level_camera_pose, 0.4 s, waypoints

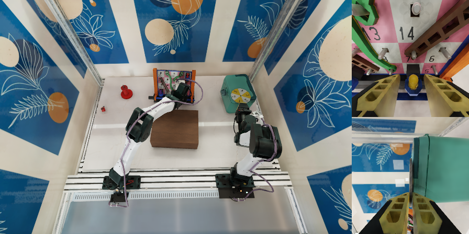R 377 815 557, 12 3 99, 0 100 -3, 4. L 17 880 681, 6 63 77, 100 0 -8, 44. Camera 973, -1 87 50, 100 1 0
R594704389512503599500600497004 L504720420506563577600500492044

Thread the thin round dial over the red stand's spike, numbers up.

R593694391511494599501600506000 L504715414506563577600500492045
